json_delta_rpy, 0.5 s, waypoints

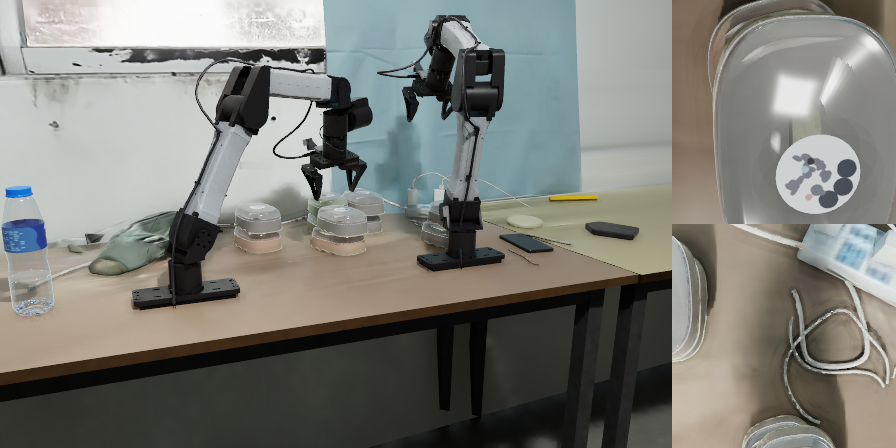R 272 -361 318, 49 -3 -87, -3 -100 2, 98. L 201 -73 152, 21 -6 -98, 20 -98 10, 98. Camera -1132 434 429, 90 -35 -25, -36 -93 0

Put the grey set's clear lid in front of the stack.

{"right": {"position": {"x": 0.0, "y": 0.0, "z": 0.1}}, "left": {"position": {"x": 0.2, "y": -7.8, "z": 0.8}, "rotation": {"roll": -1.1, "pitch": -0.3, "yaw": 0.5}}}
